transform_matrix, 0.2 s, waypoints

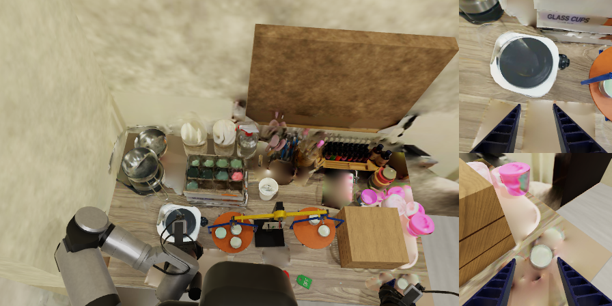R 234 -603 49, 68 -53 -51, -62 -79 0, 58. L 311 154 132, 57 8 -82, 14 -99 0, 46. Camera 31 14 1301, 48 1 -88, 7 -100 2
right matrix: 0.397 -0.615 0.681 0.234 -0.313 -0.789 -0.529 -0.603 0.863 -0.003 -0.506 0.049; gripper: 0.058
left matrix: 0.808 0.140 0.572 0.311 0.114 -0.990 0.082 0.154 0.578 -0.001 -0.816 0.132; gripper: 0.046

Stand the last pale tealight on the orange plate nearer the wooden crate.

right matrix: 0.383 -0.634 0.672 0.234 -0.321 -0.774 -0.547 -0.607 0.866 -0.006 -0.500 0.045; gripper: 0.059
left matrix: 0.809 0.140 0.571 0.311 0.114 -0.990 0.081 0.154 0.577 -0.001 -0.817 0.131
